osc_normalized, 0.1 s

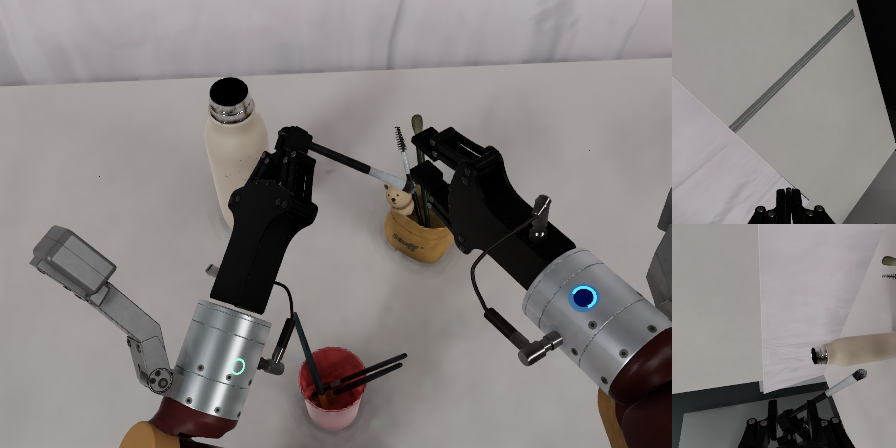R 511 -40 320, 87 47 -17, -18 -3 -98, 26. L 543 56 314, 84 -40 36, -53 -52 67, 5. Camera 168 60 782, 53 -5 -85, -9 -100 0

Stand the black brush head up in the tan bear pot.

[-0.003, -0.001, 0.002, 0.009, 0.003, -0.001, 0.26, 0.004, 0.001, 0.002, -0.030, 0.010, -0.001, 1.00]
